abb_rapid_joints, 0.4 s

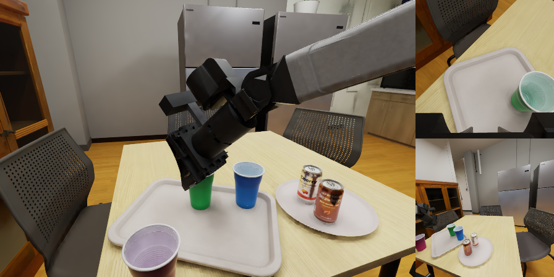R joints 36 123 100 -19 3 -1, 464 319 162, 63 38 -68, 56 -83 5, 35. Camera 104 413 385, 89 -31 -32, -33 -94 0
MoveAbsJ [35.5,123.5,99.9,-19.2,3.1,-0.9], vmax, fine, tool0;
g_MoveTo 35.0;

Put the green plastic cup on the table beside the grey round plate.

MoveAbsJ [32.8,125.6,103.1,-17.6,7.4,-3.5], vmax, fine, tool0;
g_MoveTo 34.6;
